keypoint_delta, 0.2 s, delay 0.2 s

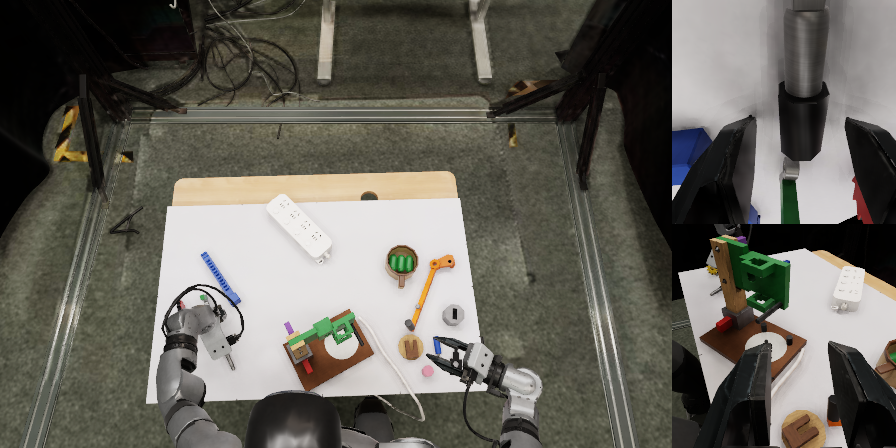R 193 977 135, -87 24 43, 44 0 90, 31. L -313 1163 227, -11 98 18, -88 -2 -47, 49. Camera 1196, -1 92 38, 100 1 0

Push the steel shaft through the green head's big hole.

R500500500498500496502500504 L498495505504501507495499504
